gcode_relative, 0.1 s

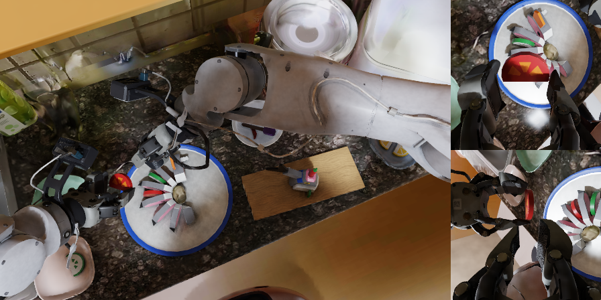R 470 75 210, -2 75 -66, 38 -60 -70, 21. L 449 140 157, 37 -54 -76, -62 -75 23, 49. Camera 238 -5 812, 31 -12 -94, -35 -94 0

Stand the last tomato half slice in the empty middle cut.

T1 G91 G1 X-0.9 Y2.2 Z-3.9 A-0.1 B-0.1 C0.0 S21.0
T2 G91 G1 X-2.1 Y-3.2 Z1.7 A-0.2 B-2.8 C-2.5 S5.6
